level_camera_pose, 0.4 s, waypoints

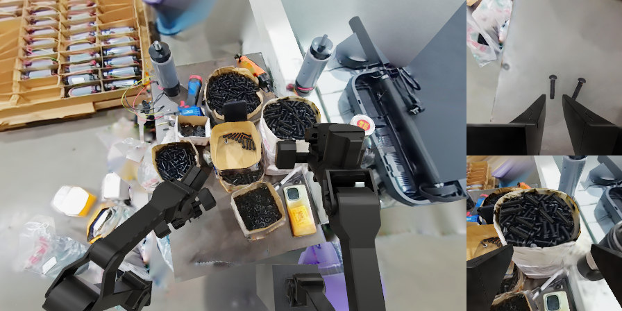R 187 566 273, -1 63 77, 100 1 1, 85. L -139 820 134, -1 100 -2, 85 2 53, 18. Camera 858, 0 92 39, 100 0 0
R547641318499563577600501501085 L465705283499600498585502553018

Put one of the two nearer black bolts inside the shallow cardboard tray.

L460683292498600497568504573018
